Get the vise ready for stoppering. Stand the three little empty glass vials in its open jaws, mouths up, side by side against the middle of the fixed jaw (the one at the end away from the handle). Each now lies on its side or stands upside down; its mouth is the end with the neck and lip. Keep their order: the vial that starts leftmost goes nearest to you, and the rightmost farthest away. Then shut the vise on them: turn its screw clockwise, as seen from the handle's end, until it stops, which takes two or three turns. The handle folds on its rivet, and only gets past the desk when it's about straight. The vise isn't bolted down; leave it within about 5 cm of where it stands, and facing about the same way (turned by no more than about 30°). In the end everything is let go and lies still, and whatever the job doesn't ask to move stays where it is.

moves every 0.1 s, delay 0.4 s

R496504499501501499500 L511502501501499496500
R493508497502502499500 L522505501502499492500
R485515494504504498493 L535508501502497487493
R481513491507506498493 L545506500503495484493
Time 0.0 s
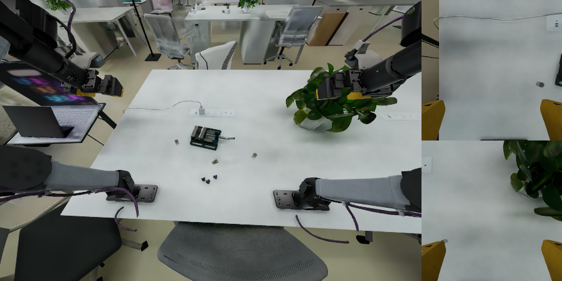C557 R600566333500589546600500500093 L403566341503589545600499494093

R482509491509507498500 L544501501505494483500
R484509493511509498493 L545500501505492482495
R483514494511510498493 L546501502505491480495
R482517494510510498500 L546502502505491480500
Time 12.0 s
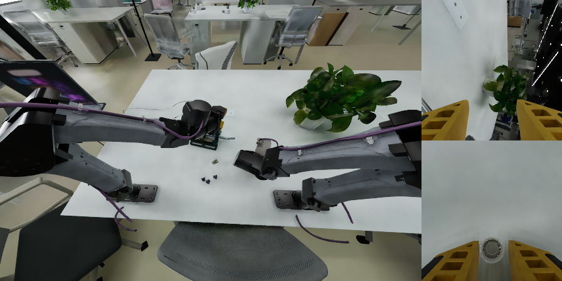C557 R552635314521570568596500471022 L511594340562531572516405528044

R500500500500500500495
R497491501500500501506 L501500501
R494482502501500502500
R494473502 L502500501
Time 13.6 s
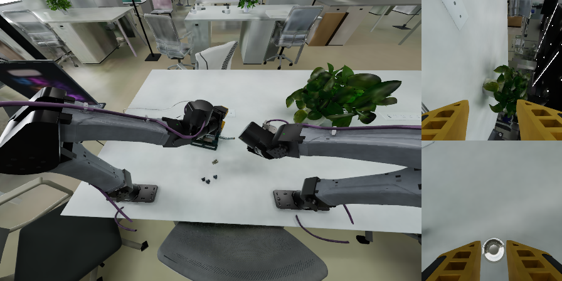C557 R549621321510583554589517459021 L513594341562532572516405528044

R478484509485502524500 L503501503
R478485508484502524500 L503501503
R478484507484503524500 L504502503
R478483508484503525500 L504502503
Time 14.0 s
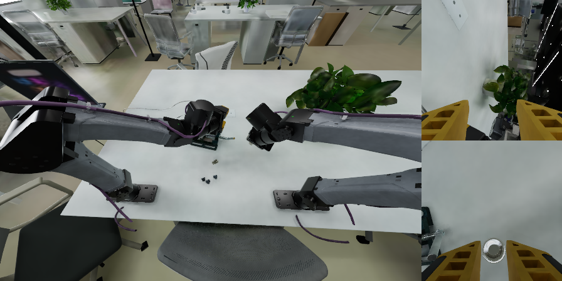C557 R546618326493590542581529450021 L513595341562532572516405528044

R478482508484503526500 L504502503
R478481508484504526500 L504501503
R477480508483504526500 L504501503
R476479508483504526500 L503501503
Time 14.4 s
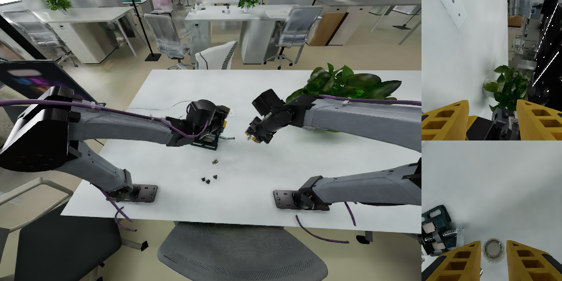C557 R543615330477593529572536441021 L515595342562532572516405527044

R477478508483505527500 L503502503
R478477508483505527500 L503502502
R479476508483505527500 L502501502
R478474511484505528500 L502501502
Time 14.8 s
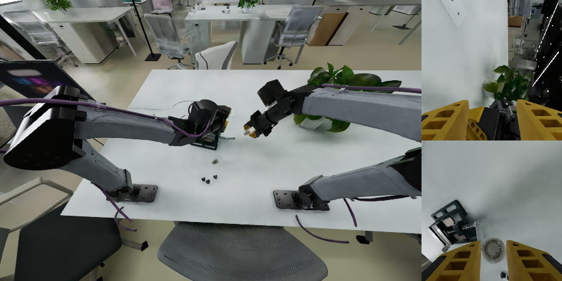C557 R540613335460590518560541431021 L516596342562531572516405527044

R477473513484505529500 L501501502
R478472513484505529500 L502501502
R478471514484505529500 L501501502
R479472513484505528500 L502501502
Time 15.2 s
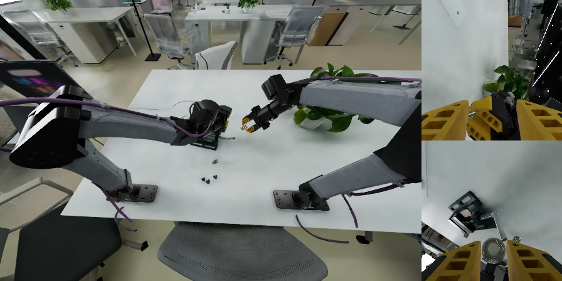C557 R536610339442581509546542422021 L517596343562532572516405527044

R480472513484504528500 L501502502
R481473514484504528500 L502502502
R483474514486504526500 L501502502
R486475511489503522500 L501501502
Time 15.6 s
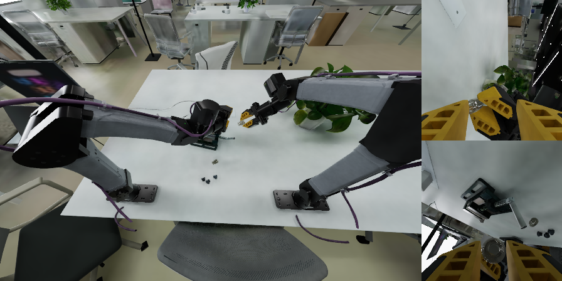C557 R533607343427568502532536412021 L518596343562531572516405527044

R489477510493503517500
R491480510495503513500 L501500502
R494486508496502509500
R496492505497501506500
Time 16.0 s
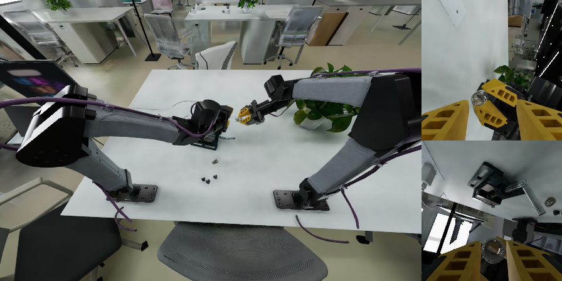C557 R530606346416554498520528406021 L518597343562531572516405527044

R497494503497500505500
R496492502498500505500
R496491502498500505500
R496491502499500505500
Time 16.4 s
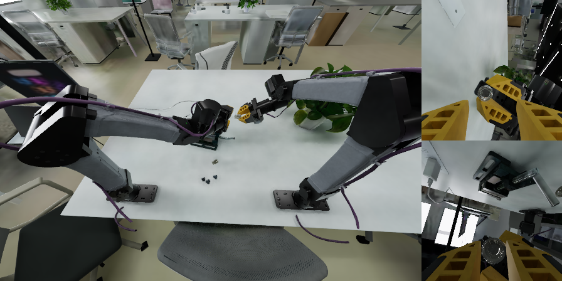C557 R530604348413550499516526405021 L518596344562531572516405527044

R496491502499500505500
R496491501499500505500
R496491501498500505500
R496491501498500505500
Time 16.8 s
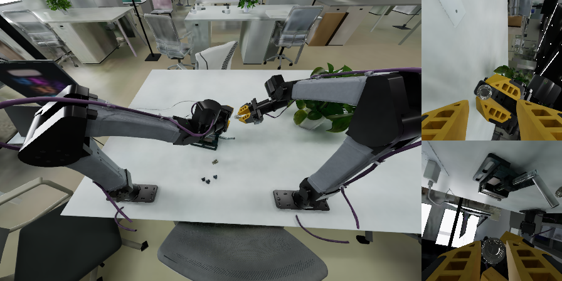C557 R530604348413550499516525404021 L519597344562531572516405527044

R496491500498499505500
R496492500499499505500
R496492500499499505500
R496492500499499505500
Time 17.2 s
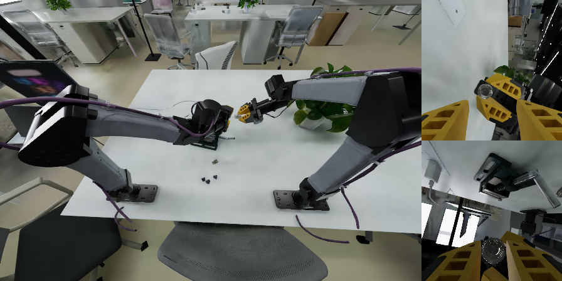C557 R530604349413550499515525404021 L519597344562531572516405527044

R496491500499499505500
R496492500498499505500
R496492500499499504500
R497492501499499504500
R497492501499499504500
R497492501499499504500
R496492501499499504500
R497492500499499504500
R497492501499500504500
R497492501499500503500
R497493501499500503500
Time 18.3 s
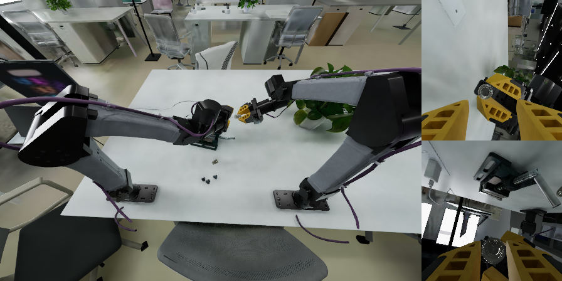C557 R529604348413549499515525404021 L519596344562531572516405527044

R497493501499500503500
R497493501499500503500
R497493501500500503500
R498493501500500503500
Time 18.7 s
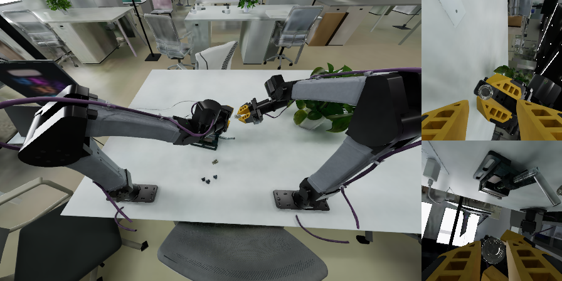C557 R529604348413549499515525404021 L519596344562531572516405527044

R497493501500499503500
R498493501500499503500
R496488501499499505500 L499503501499500502500
R494482502499499507500 L499506503498500503500
R494483502499499507500 L502508506498500503495
R495485502499499506500 L503511508498500504495
R496488502500499505500 L505514510498500505495
R497490502500499504500 L506514511498500504500
R497491502500500503500 L507513511499499504500
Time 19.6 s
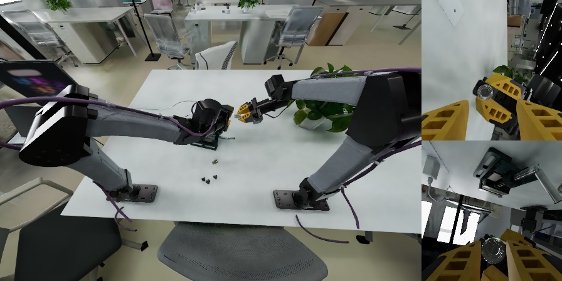C557 R529603348411546498515524404021 L520596344563531572516405527042

R497491502500500503500 L506512509499499503500
R497491502 L503510507499499503500
R497491502500500503500 L501507506
R497491502501499503500 L500505505
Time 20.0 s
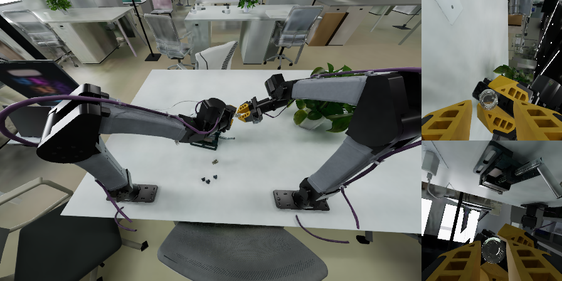C557 R528602348411545498515524404021 L523598347563532571517405527037

R498494502501500502500 L500504504
R499497502501500501500 L499504502499499501500
R500500502501500499500 L498503501
R501501501 L498503500
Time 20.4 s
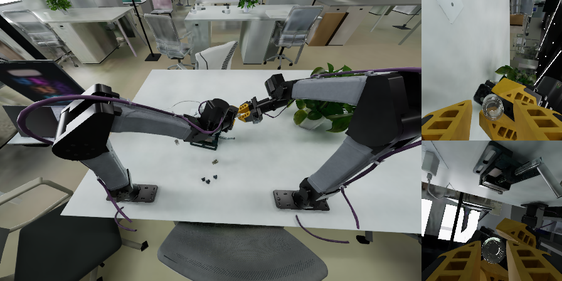C557 R528602348411545498515524404021 L526599348563532571517405527037

R501501501 L498503500
L498503500
L498503500
L498504500
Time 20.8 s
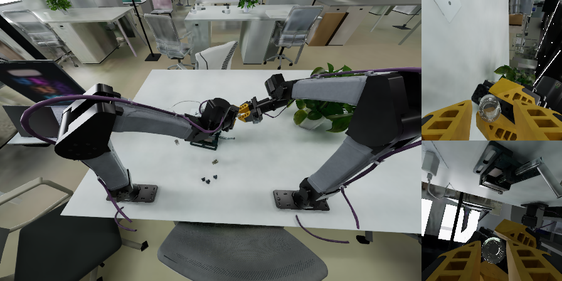C557 R528602348411545498515524404021 L526599348563532571517405527037

L498503500
L498504500
L498504500
L498504500
L498504500
L498504500
L498503500
L499502500
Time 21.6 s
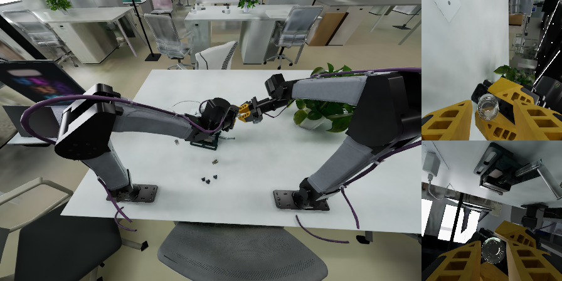C557 R529602349411546498515525404021 L526599348563532571517405527037

hold
hold
hold
hold
L495499500501499499500
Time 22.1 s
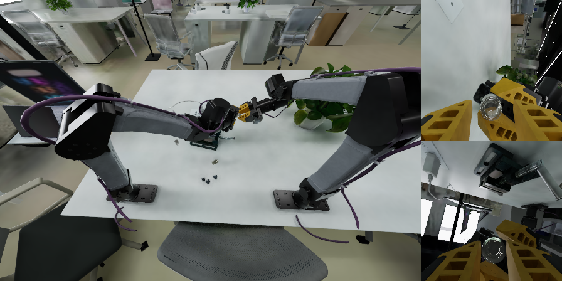C557 R529602349411546498515525404021 L526600348563533571518406528037

L493497501
L490496501
L489494501
L491496501
L494497501
L496498501
L496498501
L496497501
L496497501
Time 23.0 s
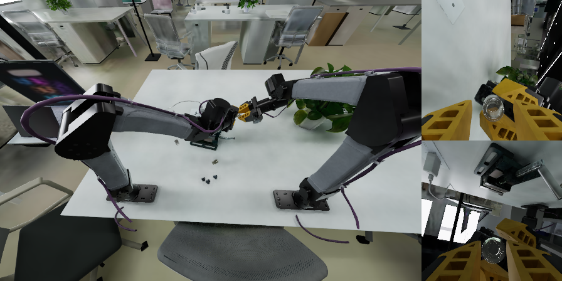C557 R529602349411546498515525404021 L525600348562534571519406528037

L496497501
L496497501
L496498501
L496497501
L496498501
L496497501
L496497501
L496497501
L496497501
L496497501
L497496501
L497496502
L497495502
L497494502
L498495501
L496493502
L494490502502500497500
L495492502501500498500
L497493501
L500490500
L500490499
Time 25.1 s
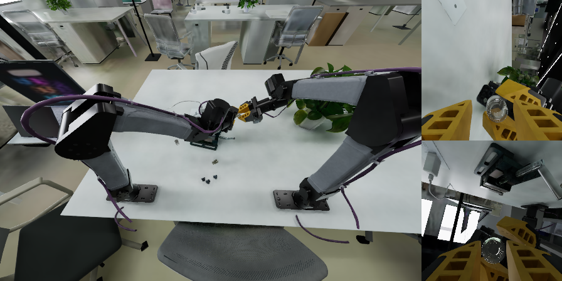C557 R529602349411546498515525404021 L525601348562534571519406529037

L500490499
L500490499
L500490499
L500490499
L500491499
L500491499
L500493499
L500495499
L500496499
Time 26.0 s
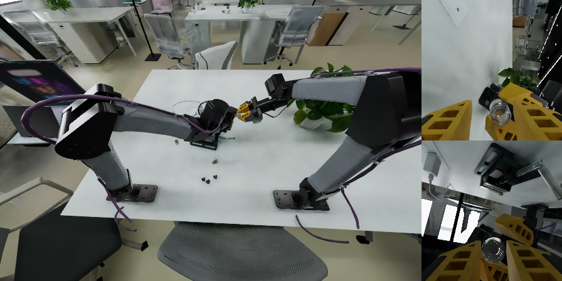C557 R529602349411546498515525404021 L524601349562534571519406529037

L500496499
L500496499
L500497499
L500496499
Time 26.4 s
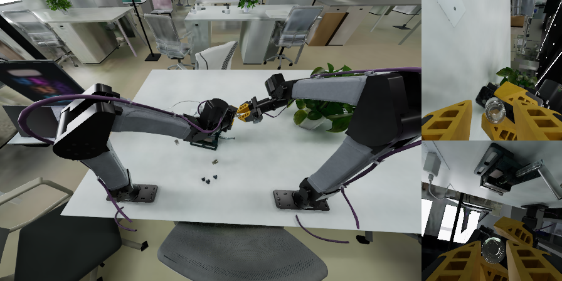C557 R529602349411546498515525404021 L524600349562533571518406528037

L500497500
L500497500
L500498500
L500498500
L500497500
L500498500
L500498500
L500498500
L500498500
L500498500
L499498500
L499498500500500500495
L499498500500500500495
L500499500500500500492
L500500500500500501492
L500501500500500501492
L500501500500500501492
L500501500500500501492
L500500500500500500492
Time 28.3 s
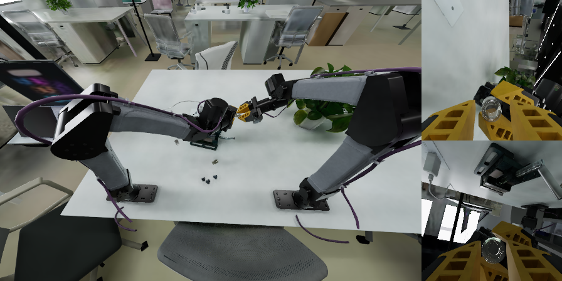C557 R529602349411546498515525404021 L524599349562532571517405528027

L500500500500500500492
L500500500500500500495
L500500500500500500495
R500501500500500500529 L501500500500500500506
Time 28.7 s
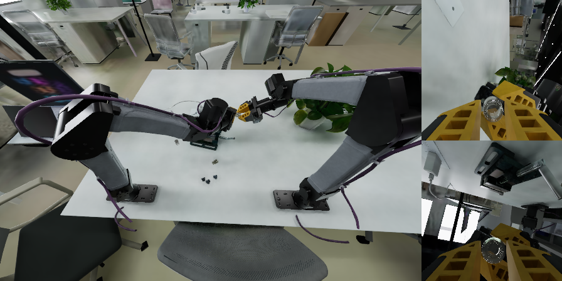C557 R529602349411546498515525404021 L524599349562532571517405528019

R500501500500500500529
R500501500500500500518
hold
hold
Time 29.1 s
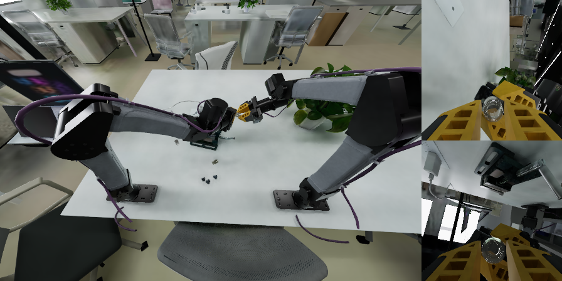C557 R529602349411546498515525404031 L524599349562532571517405528018

hold
R504498498 L495501499499500501500
R509495498498499501500 L489502497499500503500
R516493498499498501500 L481501496499501505500
R522490497500497501500 L475500497500502507500
R516491490504492502500 L473502499501505513500
R509493484507487502500 L474506500502507519500
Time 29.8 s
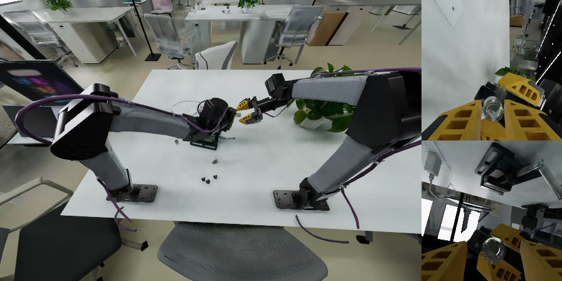C557 R529602349411546499514525404049 L524599348562532571517405528018

R498496478511482501500 L477510500502510525500
R492498476513479501500 L478513500502511528500
R490498475515478501500 L478516499502512530500
R490499476517477500500 L479514499502513530500
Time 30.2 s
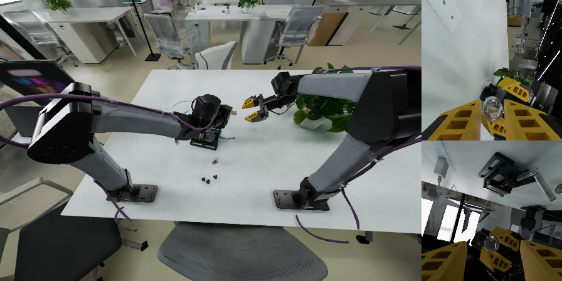C557 R536600350412547498518529406049 L517594349562532571521405524018

R490499475518476500500 L479512499503513529500
R492500476518476500500 L478511498503513529500
R493501477518476499500 L476512499503513529500
R493502476518476499500 L475512499502512530500
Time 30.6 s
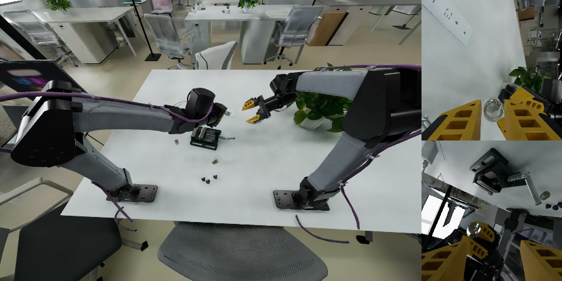C557 R535601346413548489534542416049 L510597350559545567545413519018

R493501476518476499500 L473511500502511530500
R494500476518477499500 L472512501503510530500
R495499477518477499500 L471515500502510530500
R495497478518477499500 L471517501501510531500
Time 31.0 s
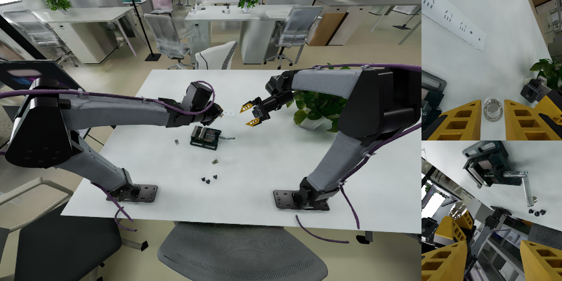C557 R532600341416550480550557435049 L504600351554557562567426509018

R495494478519478499500 L471516502501510531500
R496492478520478500500 L470517503502509532500
R496493477520478500500 L468520502501509533500
R497492478521477500500 L467523502501509534500
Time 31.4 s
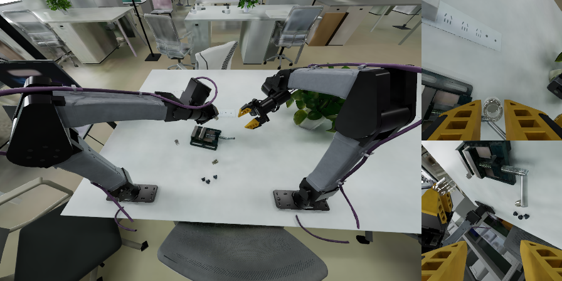C557 R531601336421554473561568458049 L498602351546567558583444499018

R496492477521477499500 L466522503501509534500
R497491477522476500500 L466523503500510535500
R497492477523476500500 L467529501499510533500
R498493478523477500500 L469535500499509531500
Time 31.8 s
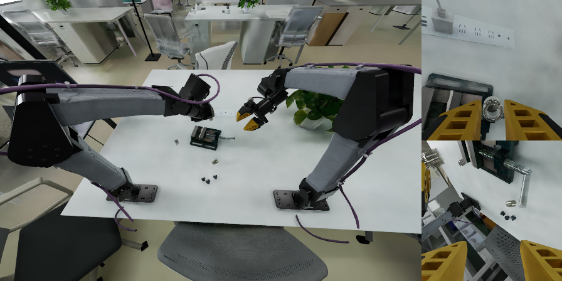C557 R529602332426559468566573483049 L493602352537573557592463488018

R498494478523477500500 L473541498498507526500
R498495479523477500500 L477547497498505521500
R498497480523477500500 L482544498498502516500
R498497482523477500500 L489533503500500510500
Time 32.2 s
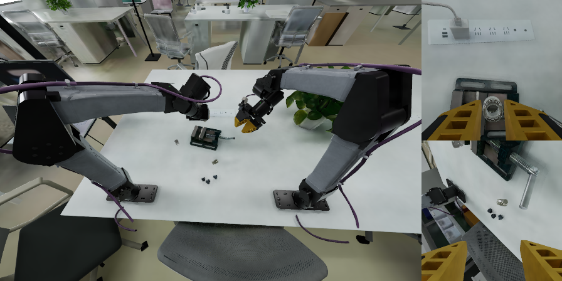C557 R527603328433565464566574511049 L487605352526578556596485477018

R498496483524477501500 L496517506502500505500
R498496484524477501500 L499509506502499503500
R498496484524477501500 L496510505501499504500
R498497485524477501500 L495511503500499504500
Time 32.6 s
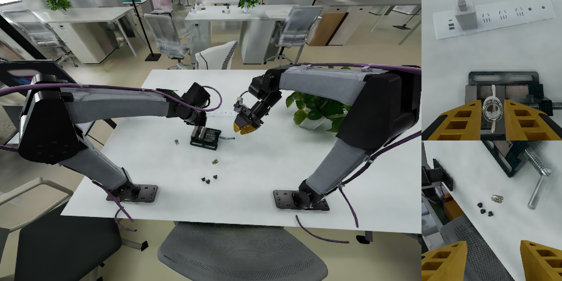C557 R525603324441572464561570537049 L483613351520582554596496472018

R498497486524478501500 L494512502499499505500
R497497487525478501500 L493512502499498505500
R497496488525478501500 L492513501499498505500
R496496488525478501500 L493513501499498505500
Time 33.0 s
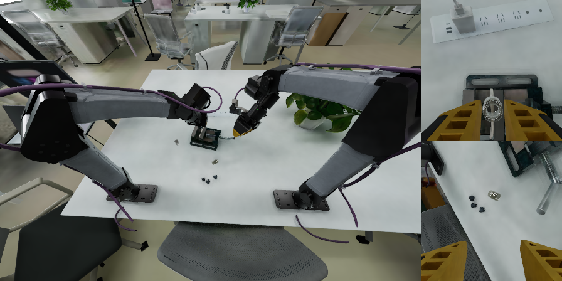C557 R524603320447578466550561562049 L485612352522580556596494471018

R495499489524477501500 L493513501499498505500
R494503490523476500500 L492513501499498506500
R491509491521475500500 L492513501499498506500
R489514492520474500500 L492513501499498506500
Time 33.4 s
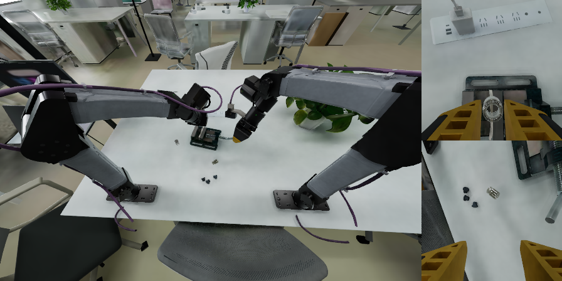C557 R522604316453584471535547581049 L485612352522580556595494471018

R487517492518474500500 L492513501499498506500
R486519493517473500500 L492513501499498506500
R485522493516473499500 L492513501498499505500
R485525494515473499500 L493512500498499505500
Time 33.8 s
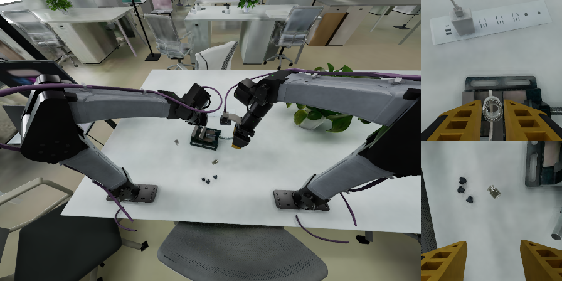C557 R519607312460588475514533593049 L485612352522580556595494471018

R485527493515473498500 L495509499498499504500
R484525493515473499500 L496507499499499503500
R483526492514473500500 L496506498499500503500
R484525491512475501500 L496506498
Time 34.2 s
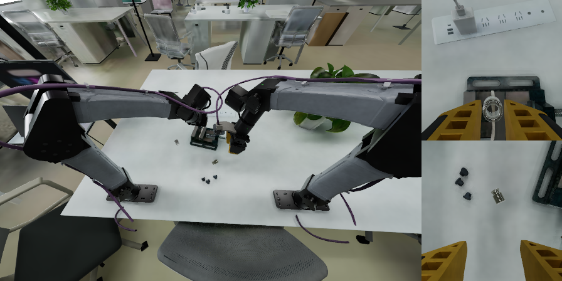C557 R514612309465591477489520597049 L484614353520580556596496472018

R489521493509482500500 L497506498
R493520497507488500500 L497506498
R495518499505492500500 L497505498
R497519499504494500500 L497505498
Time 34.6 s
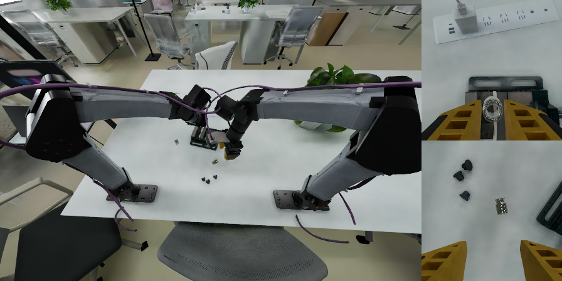C557 R509619306470593479465510593049 L484614353519580556596497472018

R497518498504495500500 L497505498
R498516497503495500500 L497505498
R498512497503496500500 L497505498
R497511499503497500500 L498505498
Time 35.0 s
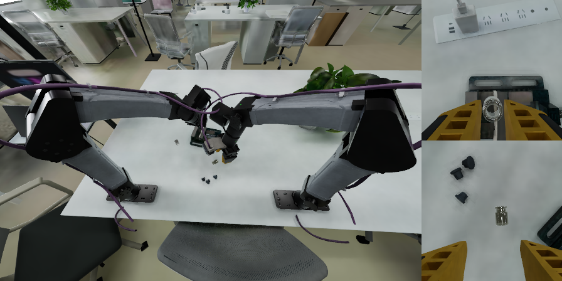C557 R507623305471594480457506590049 L484614353519580556596497472018

R496510500503498501500 L498504499
R495511501503498501500 L499503499
R496510500503498500500 L499503499
R498509499503498500500 L499502499
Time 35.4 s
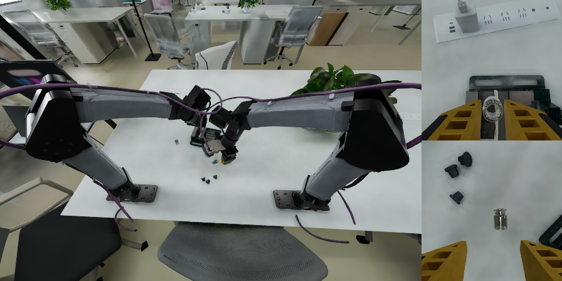C557 R506626306471594481455505589049 L483615353518581556596498472018

R499507497502498499500 L499502499
R500506497 L499502499
R501505496 L499502499
R501505496 L499502499
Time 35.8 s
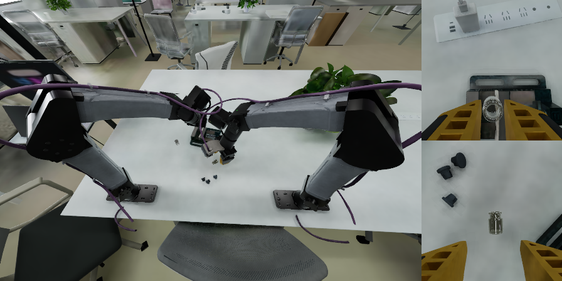C557 R505628307469593482455503589049 L483615353518581556596498472018

R501504497 L499502499
R501504497 L499502499
R501504497
R501504497
R501504497
R501504497
R501504497
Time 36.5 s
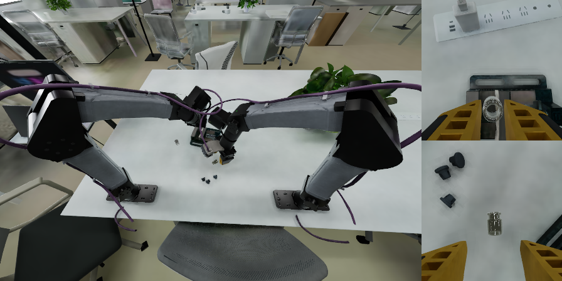C557 R504628307469593482455502589049 L483615353518581556596498472018

R501502499
hold
hold
hold
R495499503501499502500 L501500501501500499500
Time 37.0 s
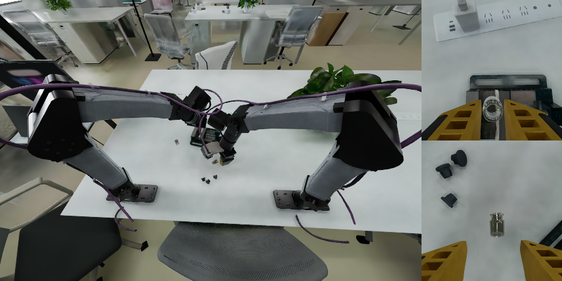C557 R505629306471594482454502589049 L483615353518581556596498472018

R491498506502499504500 L503500502502500498500
R491503505502498503500 L501505502
R492507504501498502500 L501509502502500498500
R494511502 L502511503503500497500
R495514501499498501500 L505511505503500496500
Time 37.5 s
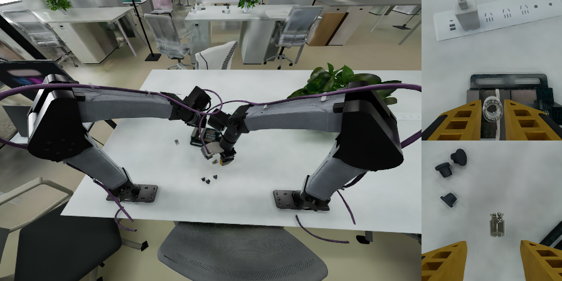C557 R504629306470594483453501588049 L483616352517581555596499472018

R495515500 L506510507504500495500
R496516499 L507508509504500495500
R497511498 L507504509504500495500
R496508498 L508501510504500494500
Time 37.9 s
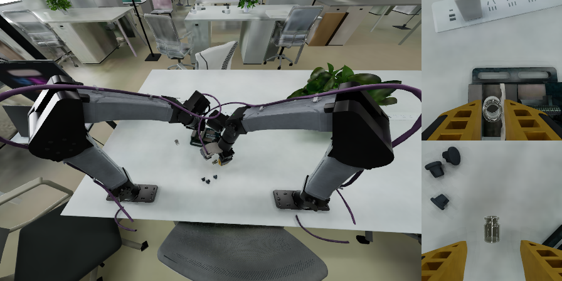C557 R503632307470594483452500588049 L481621351515583554596501472018

R495507498 L507501509504500494500
R496508498 L507502508503500495500
R498508497 L506502507503501495500
R498507497 L505502506502501496500
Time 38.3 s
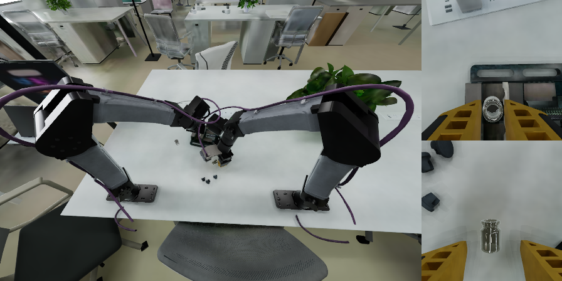C557 R503636307470594483451500587049 L481625351515583554596501472018

R500505497499500499500 L502503504501500498500
R501503497 L499504502
R502502497 L499504501
R502502498 L499504502
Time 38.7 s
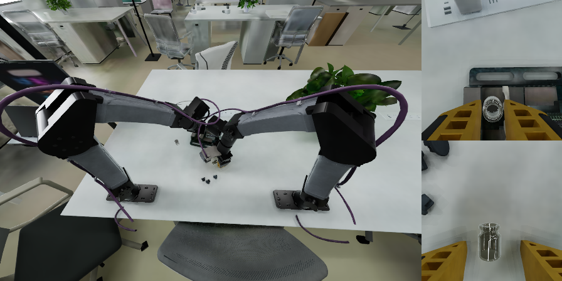C557 R502639307470594483451500587049 L481626352517581556596500472018

R502501498 L499504501
R501501498 L499504501
R501501499 L499504501
L499504501
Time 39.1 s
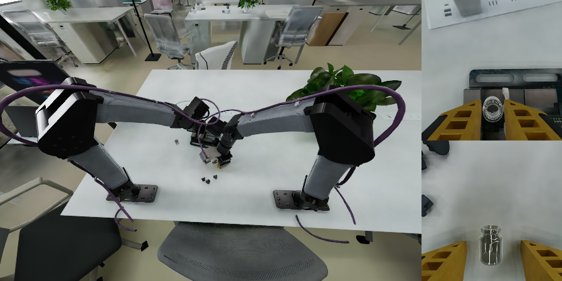C557 R502639307470594483451500587049 L481626352517581556596500472018

L499504501
L499504500
L500504499
R501501499 L500504498
L499504498
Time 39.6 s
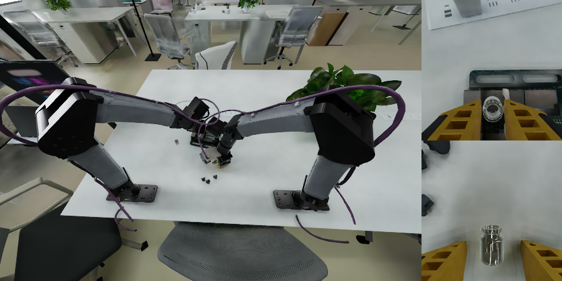C557 R502639307470594483451500587049 L481626353517580557596499472018

L499504498
L499504498
R501500499499500499495 L499504498498500501515
R500500499499500499495 L499504498498500501515
